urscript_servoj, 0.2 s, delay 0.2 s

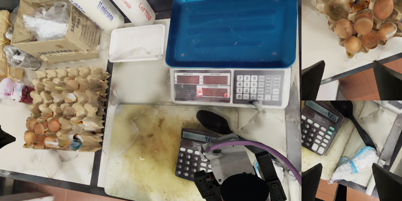R joints 10 59 55 -47 -8 -10, 253 -170 188, 60 24 -76, 37 -93 0, 81. L joints 47 124 129 -88 21 71, 308 520 189, 34 -15 -93, -43 -90 0, 80. Camera 290 -200 744, 19 38 -90, 8 -92 -37
servoj([0.1684, 1.0265, 0.9571, -0.8127, -0.1393, -0.1681]) # right
rq_move(19) # right
servoj([0.8256, 2.1578, 2.2535, -1.5442, 0.3615, 1.2409]) # left
rq_move(21) # left

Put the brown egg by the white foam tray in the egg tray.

halt
